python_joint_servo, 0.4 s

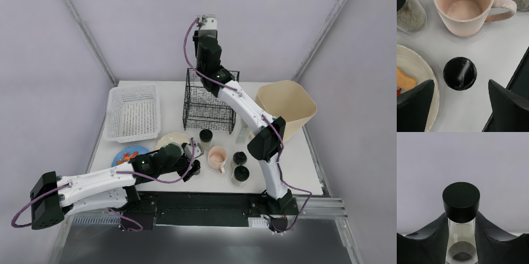R joints 39 128 135 1 40 -7, 548 -3 421, 99 -3 12, -3 -100 2, 27. L joints -61 57 32 -11 0 0, 145 46 115, 39 -69 -61, -87 -49 0, 67. Camera -123 10 837, 51 2 -86, 2 -100 -1
right.servo_j([0.683, 2.233, 2.359, 0.009, 0.705, -0.114])
right.gripper.move(0.027)
left.servo_j([-1.068, 0.999, 0.550, -0.200, 0.004, -0.001])
left.gripper.move(0.067)

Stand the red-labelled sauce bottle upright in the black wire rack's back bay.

right.servo_j([0.666, 2.187, 2.101, 0.240, 0.700, -0.085])
right.gripper.move(0.000)
left.servo_j([-1.064, 1.107, 0.463, 0.026, 0.009, 0.002])
left.gripper.move(0.066)
